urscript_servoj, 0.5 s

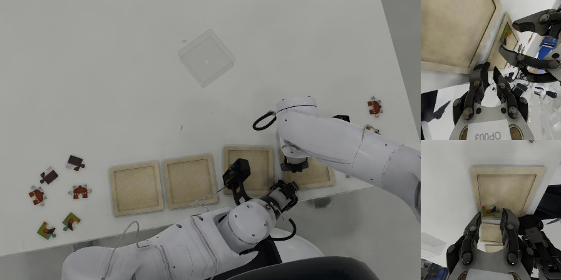R joints -40 -65 1 -63 128 34 -58, 406 -174 18, 1 -8 -100, -100 4 -1, 43. L joints 51 -89 15 -59 -61 7 17, 331 -158 16, 38 -60 -70, 38 -59 71, 6. Camera 131 59 1392, 24 -4 -97, -18 -98 0
servoj([-0.6949, -1.1334, 0.0211, -1.1060, 2.2353, 0.5914, -1.0141]) # right
rq_move(158) # right
servoj([0.8858, -1.5615, 0.2686, -1.0214, -1.0560, 0.1285, 0.2963]) # left
rq_move(241) # left

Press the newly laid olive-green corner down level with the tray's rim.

servoj([-0.7012, -1.0661, 0.0425, -1.1597, 2.2848, 0.6493, -0.9673]) # right
rq_move(161) # right
servoj([0.8877, -1.5593, 0.2701, -1.0214, -1.0565, 0.1299, 0.2972]) # left
rq_move(238) # left
